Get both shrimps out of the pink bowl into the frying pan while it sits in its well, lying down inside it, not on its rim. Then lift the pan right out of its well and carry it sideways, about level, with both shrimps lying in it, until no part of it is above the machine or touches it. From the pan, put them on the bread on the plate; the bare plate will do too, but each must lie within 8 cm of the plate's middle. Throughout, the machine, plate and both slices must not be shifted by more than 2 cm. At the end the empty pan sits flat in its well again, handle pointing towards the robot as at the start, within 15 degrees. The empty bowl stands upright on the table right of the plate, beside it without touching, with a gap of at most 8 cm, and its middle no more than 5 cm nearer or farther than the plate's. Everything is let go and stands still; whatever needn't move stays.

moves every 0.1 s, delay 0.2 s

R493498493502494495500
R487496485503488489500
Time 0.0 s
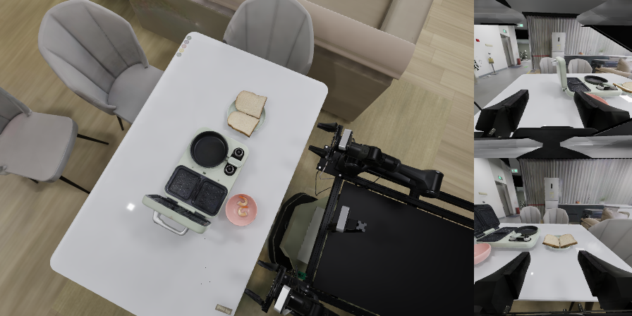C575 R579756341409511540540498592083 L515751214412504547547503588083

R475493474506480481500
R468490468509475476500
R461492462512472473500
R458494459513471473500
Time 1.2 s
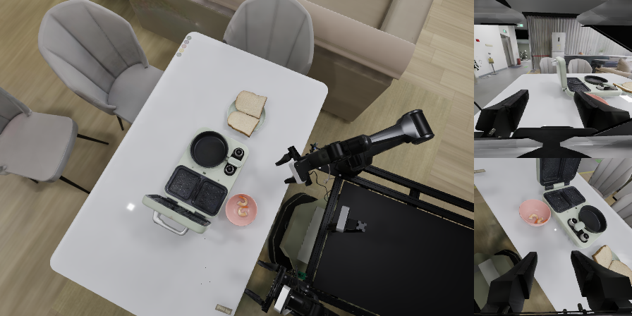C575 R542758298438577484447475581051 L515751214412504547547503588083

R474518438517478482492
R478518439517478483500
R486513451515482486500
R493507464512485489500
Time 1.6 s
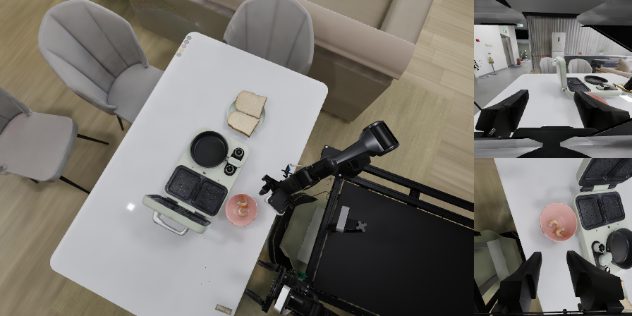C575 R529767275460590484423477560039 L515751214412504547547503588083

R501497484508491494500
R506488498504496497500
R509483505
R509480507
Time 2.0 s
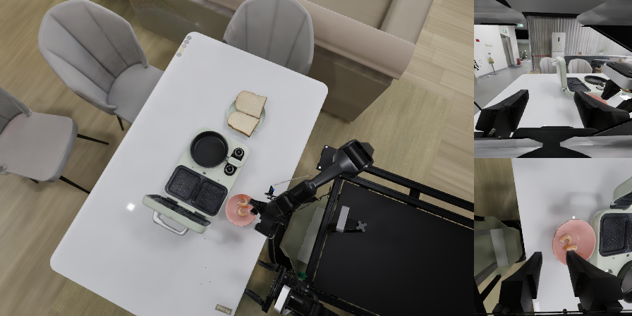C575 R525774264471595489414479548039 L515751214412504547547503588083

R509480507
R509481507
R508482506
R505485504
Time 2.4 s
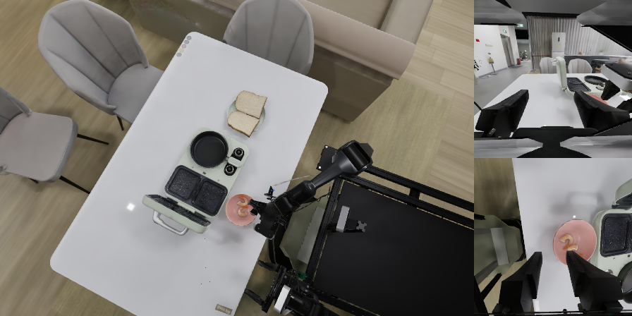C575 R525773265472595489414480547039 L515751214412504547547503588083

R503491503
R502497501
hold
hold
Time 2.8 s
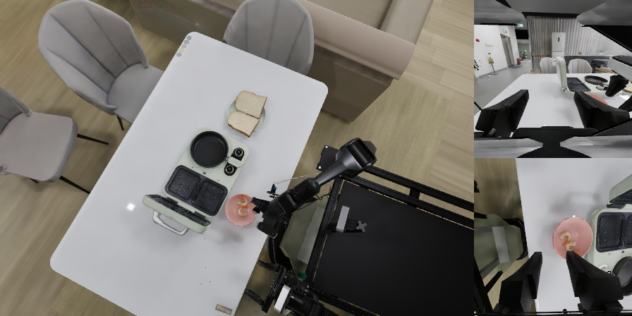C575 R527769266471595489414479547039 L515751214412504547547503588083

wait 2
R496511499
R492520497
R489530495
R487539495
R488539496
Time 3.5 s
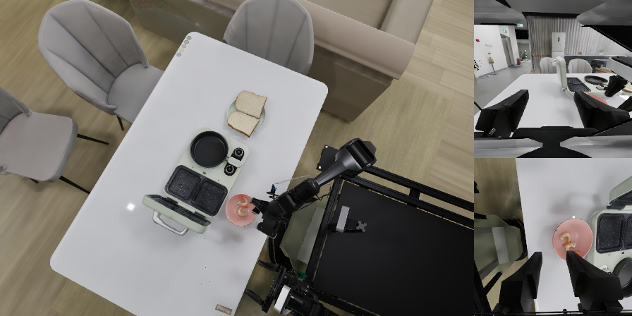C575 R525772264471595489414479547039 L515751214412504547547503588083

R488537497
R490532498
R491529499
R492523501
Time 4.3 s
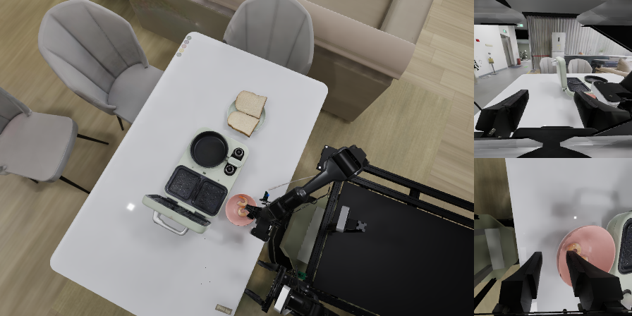C575 R522788261472595489413479545035 L515751214412504547547503588083

R497504504
R497504504
R497503504
R497502503500501500470
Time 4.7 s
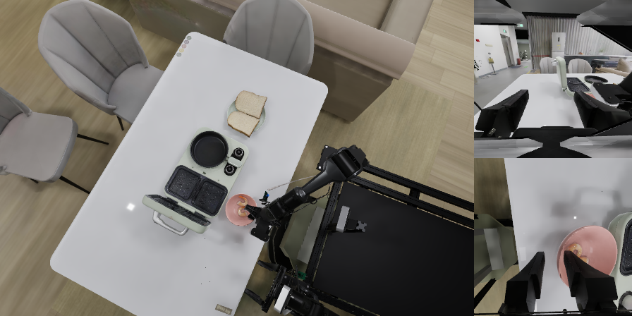C575 R522789262471595489413479545031 L515751214412504547547503588083

R498502502500501500470
R499502501500501500485
hold
hold
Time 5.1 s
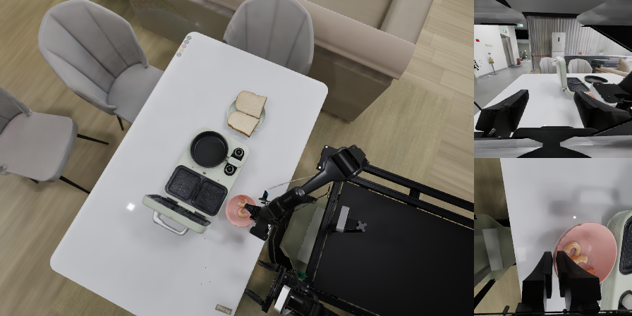C575 R521789262471595489414479546005 L515751214412504547547503588083

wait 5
R500493500
R501485500
R500466500498500501497
R498449500495500503497
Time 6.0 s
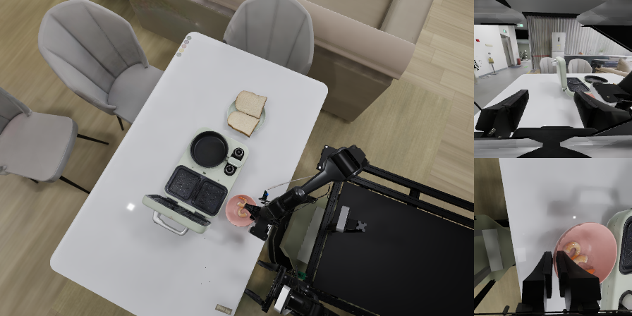C575 R521789263471595489414479546004 L515751214412504547547503588083

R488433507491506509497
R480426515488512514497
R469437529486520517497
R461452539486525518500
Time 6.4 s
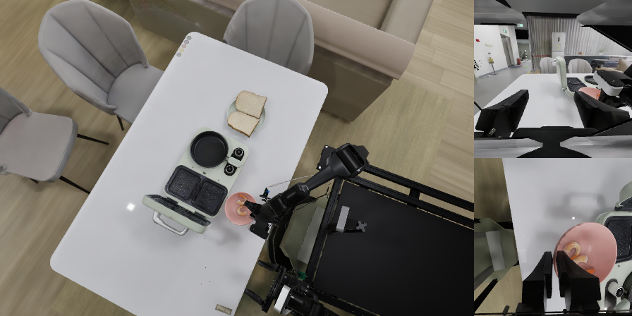C575 R518774265465593486418477552000 L515751214412504547547503588083

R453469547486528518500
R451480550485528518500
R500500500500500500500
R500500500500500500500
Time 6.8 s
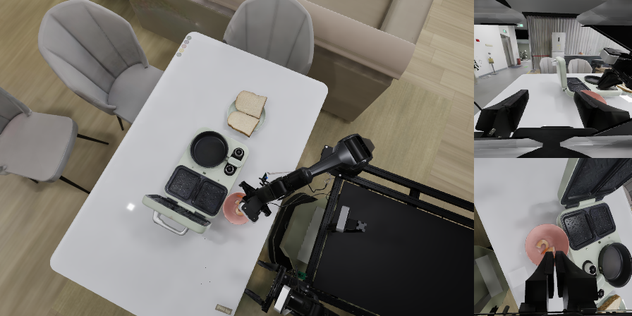C575 R507766277448585487438473574000 L515751214412504547547503588083

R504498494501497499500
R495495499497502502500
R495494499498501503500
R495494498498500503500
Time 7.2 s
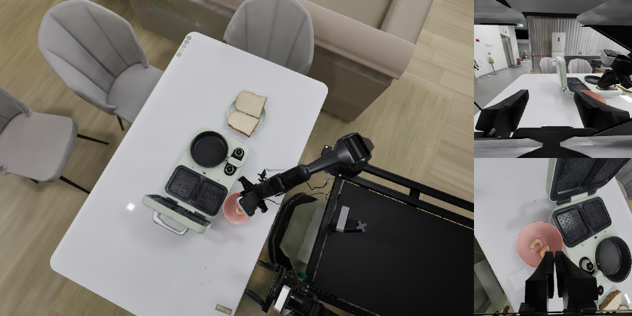C575 R506767280448585489441474576000 L515751214412504547547503588083

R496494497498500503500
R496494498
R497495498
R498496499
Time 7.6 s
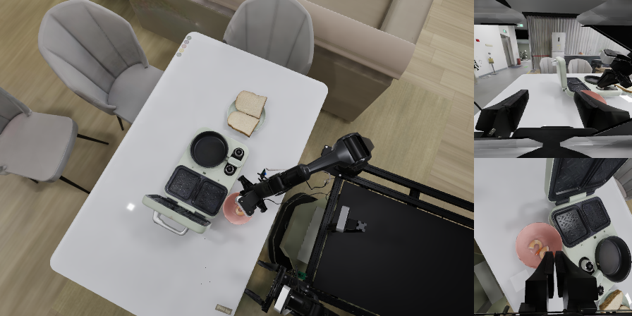C575 R506767280447584489442474577000 L515751214412504547547503588083

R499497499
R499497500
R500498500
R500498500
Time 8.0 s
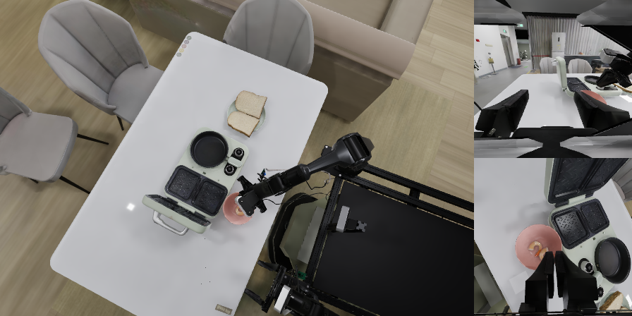C575 R505766280446584488442474577000 L515751214412504547547503588083

R508500491503494497500
R516503483506489493500
R529507472511480488532
R539512463514473483532
R539515466514474483528
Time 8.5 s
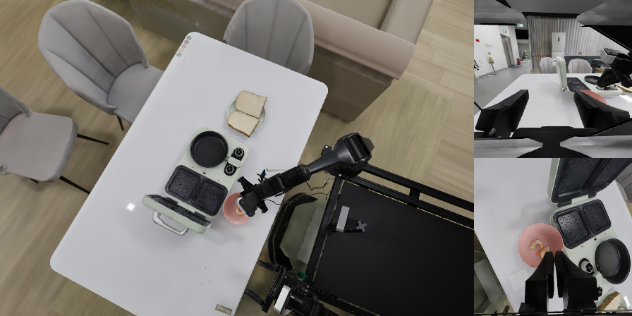C575 R508766277451586488435473571010 L515751214412504547547503588083

R535515473512478485510
R523511485507487490500
R514508493504493494500
R508506498503497496500
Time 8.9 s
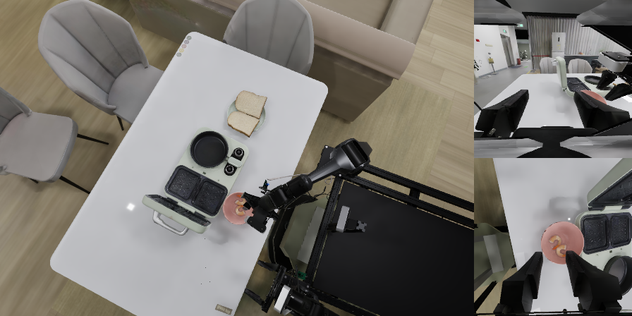C575 R517768268465593488418476551038 L515751214412504547547503588083

R507505499502498496500
R507505499502498496500
R507506499502498496500
R506505499502499497500
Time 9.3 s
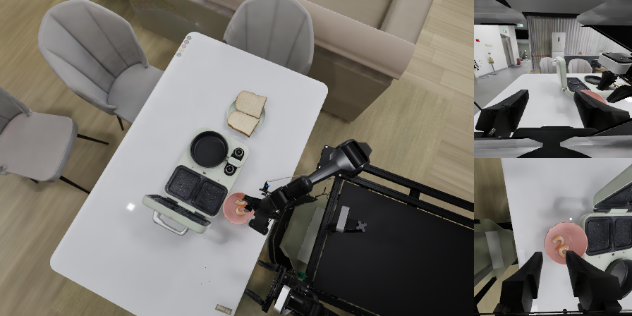C575 R518768267467594488416477549038 L515751214412504547547503588083

R504503499
R502501499
hold
hold
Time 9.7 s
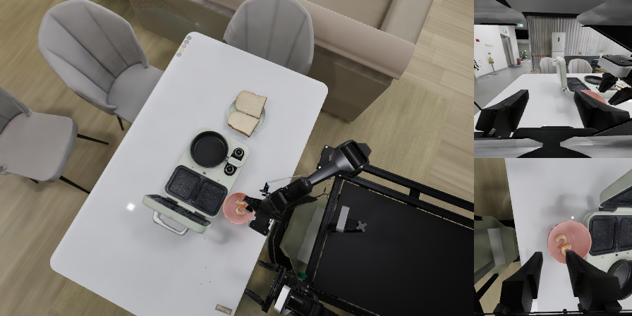C575 R520770267470595489414479547038 L515751214412504547547503588083

hold
R499512501502501505495
R497523502503503510495
R498533499503502514500
R497533496501499517500
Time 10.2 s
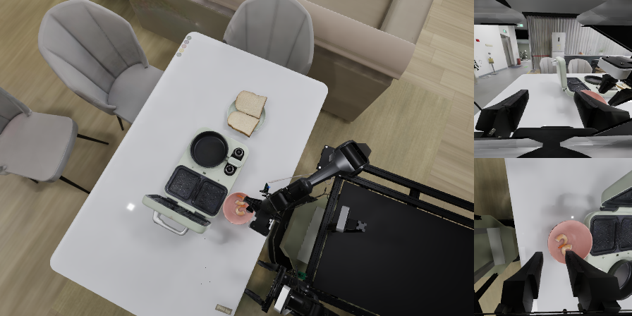C575 R520774267468594491415476547034 L515751214412504547547503588083

R494528494499498514500
R492524493498497511500
R489520494498498507500
R489523496499498503500
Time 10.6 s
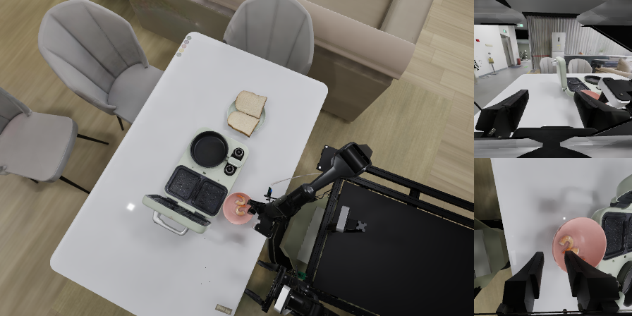C575 R520785266457590493419465547034 L515751214412504547547503588083

R491518498
R492512500
R493504501499499502495
R494500501499499503495
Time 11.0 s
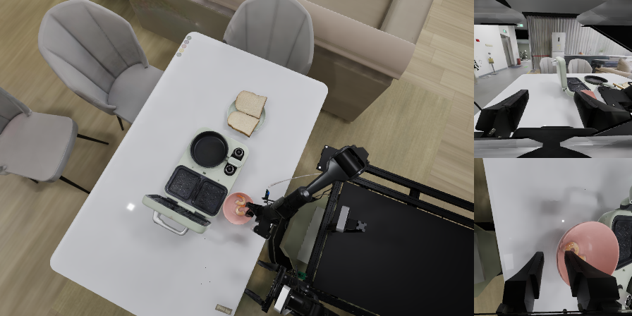C575 R519792264456589491419464546034 L515751214412504547547503588083

R494498502
R495498502
R496499503
R496499503
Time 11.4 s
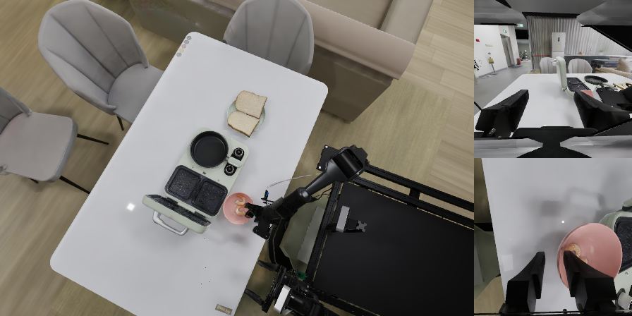C575 R518792264455589491419463545029 L515751214412504547547503588083

R497499503500500501471
R498499502500500500471
R499500501500500500486
R500499500
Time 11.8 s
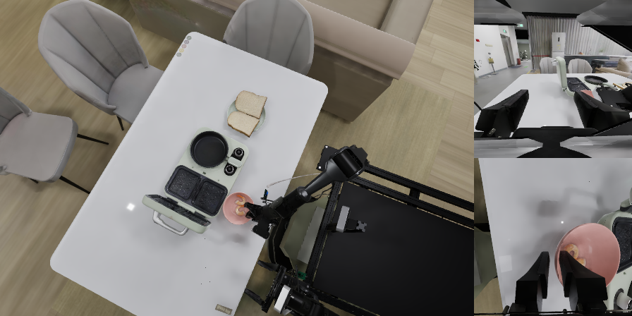C575 R517792264454588490419462545005 L515751214412504547547503588083

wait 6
R501491500
R502483499498500501496
R504464498496500503496
R504446497494500505496
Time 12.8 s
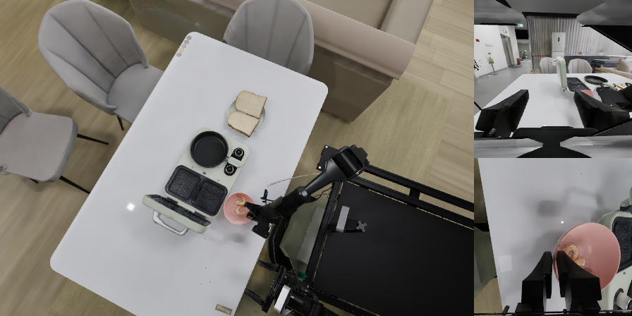C575 R517792265454588490419463545005 L515751214412504547547503588083

R493437507492505507496
R483435516490511509496
R467446531488517510496
R458458541487522511496
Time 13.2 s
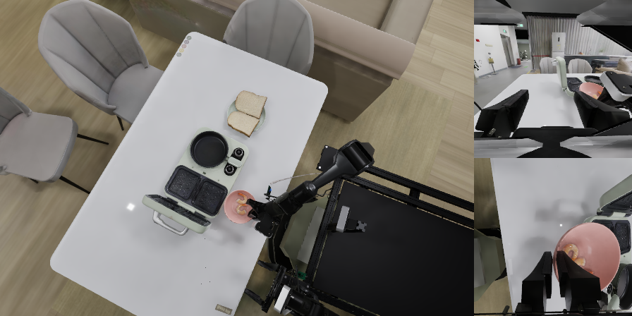C575 R516775266449585486423462551005 L515751214412504547547503588083

R453472549485525511496
R450479550483527513496
R448481551481526516496
R446483551480526517496
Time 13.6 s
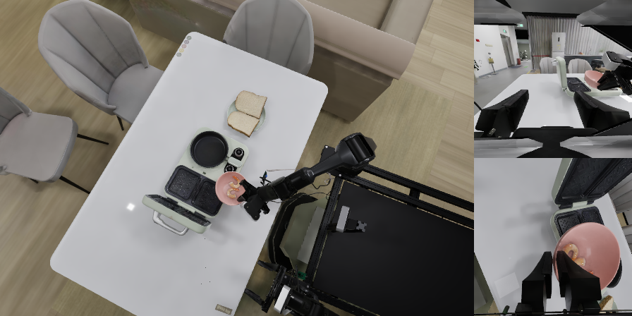C575 R503767283438578492445464575005 L515751214412504547547503588083

R454484541482520515496
R463484532485515514496
R476485515491507511496
R485485502495502508496
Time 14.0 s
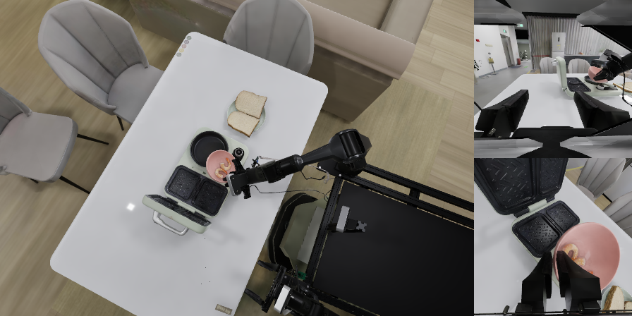C575 R490766300427569498473474593005 L515751214412504547547503588083

R490486495497499506496
R492486494498498506496
R493487494498498505496
R493487494498498505496
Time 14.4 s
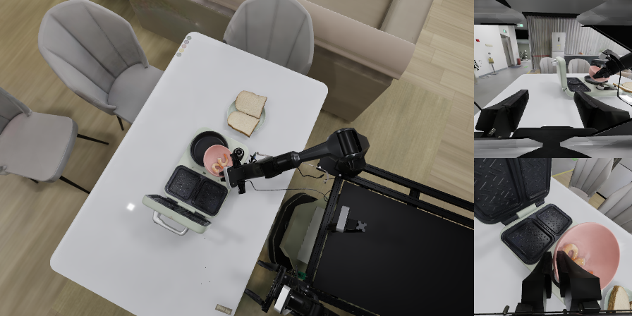C575 R488765302425566498477477595005 L515751214412504547547503588083

R494489495499499504496
R496493497499499503496
R498497498
R499499499
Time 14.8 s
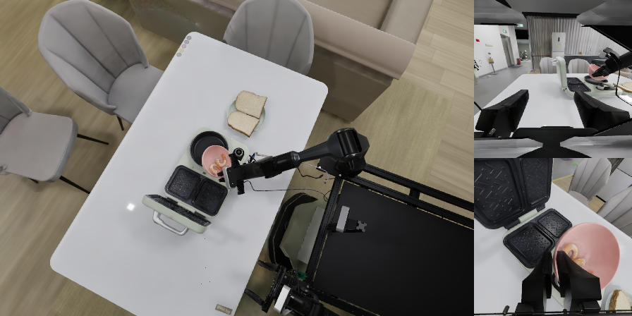C575 R486763301423564497477477594005 L515751214412504547547503588083

R500500500
hold
hold
R493497507495504503496
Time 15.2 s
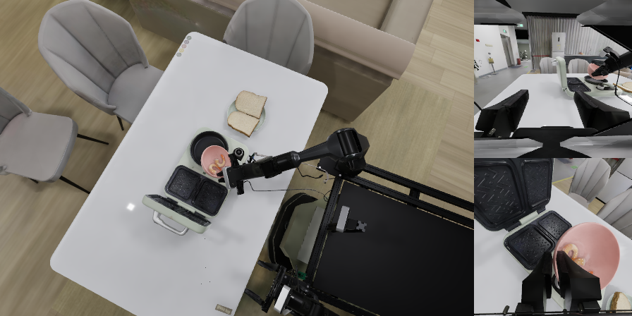C575 R486762300422563496477477594005 L515751214412504547547503588083

R486494515489507506496
R477490525482511510496
R471487532479513513496
R469488535474513515496
R469489536471513515496
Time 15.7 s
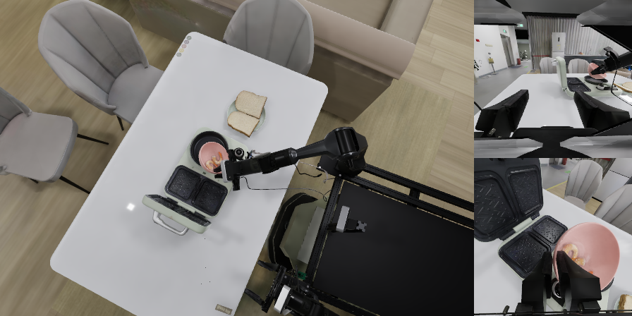C575 R480761307417555496488490599005 L515751214412504547547503588083

R476499529469510513496
R483506521466508511496
R491498512465505511496
R498488507465503511496
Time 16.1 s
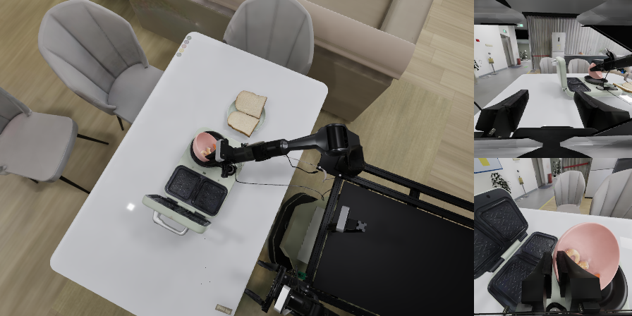C575 R471761318409541493503522597005 L515751214412504547547503588083

R501480506466502512496
R502476507466501512496
R504478509468500511496
R504480510470499510496
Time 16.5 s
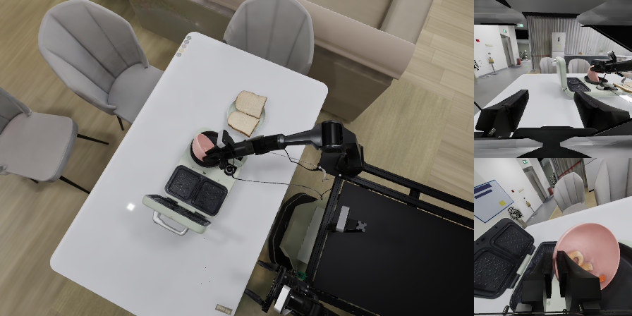C575 R470760320405529486503553585005 L515751214412504547547503588083

R505484510472498509496
R504485509474498509496
R504486510475498508496
R504487510476498508496
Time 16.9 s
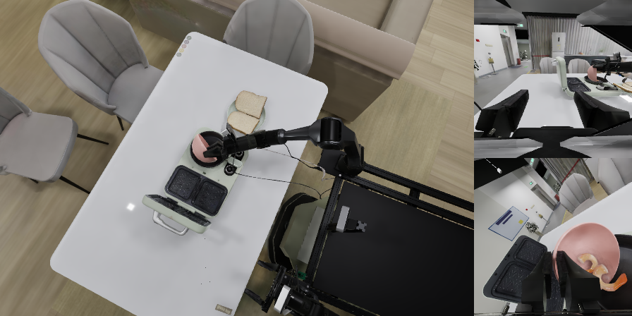C575 R471756323403514479497577564005 L515751214412504547547503588083

R505487511477498507496
R505488512477498507496
R505489512477497507496
R505490513478497507496
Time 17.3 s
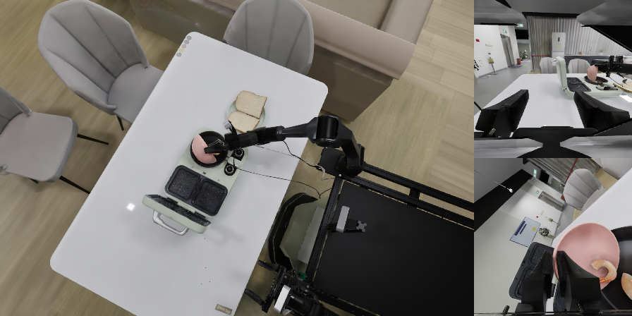C575 R472754326403501474490591540005 L515751214412504547547503588083

R504489512479497506496
R503487511481498506496
R499480506488499505496
R496474502494501504496
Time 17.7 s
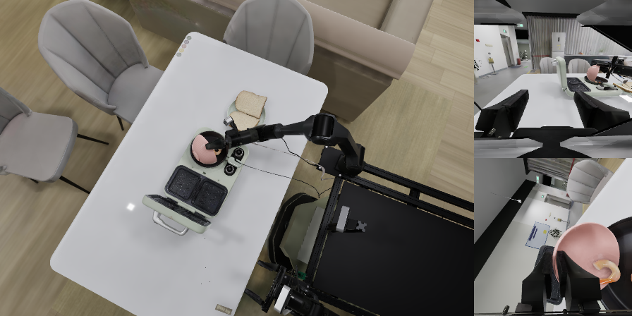C575 R473754329404492472486597519005 L515751214412504547547503588083

R494470500498502504496
R494471499498502503496
R497474499498501504496
R500477498498501504496
